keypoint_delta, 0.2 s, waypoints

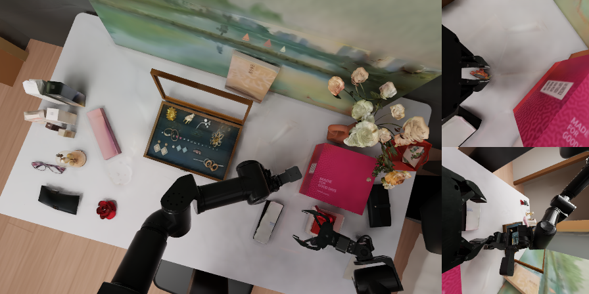R 264 991 -202, -86 39 33, 39 7 92, 85. L 204 1152 -50, 29 95 13, 41 0 -91, 27. Camera 1171, 0 100 7, 100 0 0

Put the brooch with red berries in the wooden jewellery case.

R500500500498500496501500504 L500500500489500524511500475
